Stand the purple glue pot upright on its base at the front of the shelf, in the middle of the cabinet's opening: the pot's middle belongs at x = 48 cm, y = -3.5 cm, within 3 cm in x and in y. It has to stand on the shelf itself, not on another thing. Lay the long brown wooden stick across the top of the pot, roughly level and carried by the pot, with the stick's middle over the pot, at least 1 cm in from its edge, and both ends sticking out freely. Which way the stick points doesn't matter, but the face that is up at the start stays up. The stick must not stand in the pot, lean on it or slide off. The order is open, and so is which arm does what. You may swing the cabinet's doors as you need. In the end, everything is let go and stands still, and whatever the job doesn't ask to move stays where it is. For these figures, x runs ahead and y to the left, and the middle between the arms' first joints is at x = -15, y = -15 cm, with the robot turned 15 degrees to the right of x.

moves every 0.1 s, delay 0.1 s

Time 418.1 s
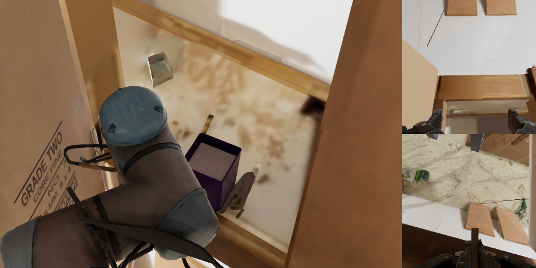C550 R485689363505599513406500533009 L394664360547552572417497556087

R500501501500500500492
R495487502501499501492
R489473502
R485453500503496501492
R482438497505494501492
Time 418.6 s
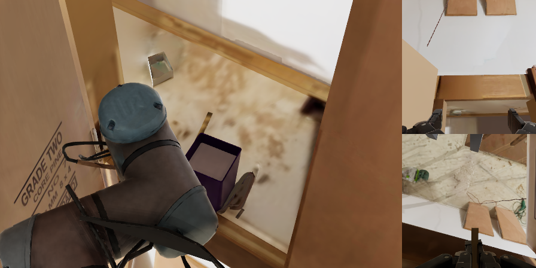C550 R484685363504599514406499533009 L394664360547552572417497556087

R490427491506494500492
R499420486506495500492
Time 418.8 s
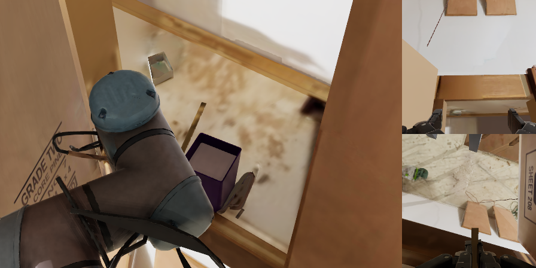C550 R482678363503599516405498530009 L394664360547552572417497556087

R522430478503499499492
R541441472500502499492
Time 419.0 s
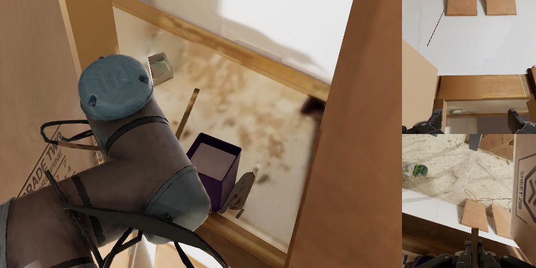C550 R482668361503598518404498529009 L394664360547552572417497556087

R549467473496505499492
R552488475494506500492
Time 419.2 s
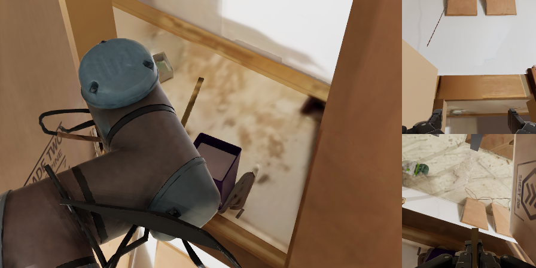C550 R487662357504598518404499530009 L394664360547552572417497556087

R539503482495505500492
R526512488496503500492
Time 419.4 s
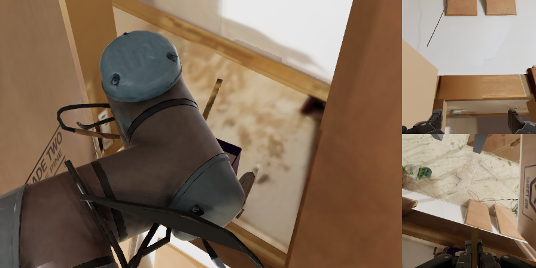C550 R493661355505599515405499532009 L394664360547552572417497556087

R515512493
R508508497
